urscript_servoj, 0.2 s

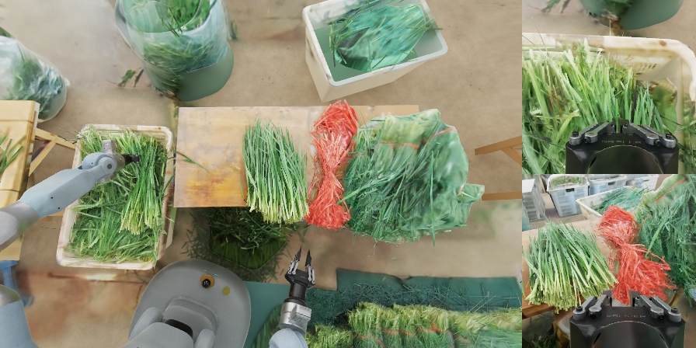R joints -78 23 38 134 91 -33 47, 472 -321 658, 79 0 -61, -1 -100 0, 26. L joints -32 -45 114 -59 -145 21 -16, 587 499 390, 32 13 -94, 34 -94 -1, 6. Camera 544 -134 1495, 15 5 -99, 35 -94 0
servoj([-1.3641, 0.3932, 0.6575, 2.3325, 1.5907, -0.5756, 0.8160]) # right
rq_move(190) # right
servoj([-0.5502, -0.7767, 1.9916, -1.0363, -2.5348, 0.3742, -0.2722]) # left
rq_move(240) # left

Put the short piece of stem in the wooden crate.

servoj([-0.5421, -0.7809, 1.9893, -1.0268, -2.5355, 0.3712, -0.2655]) # left
rq_move(255) # left
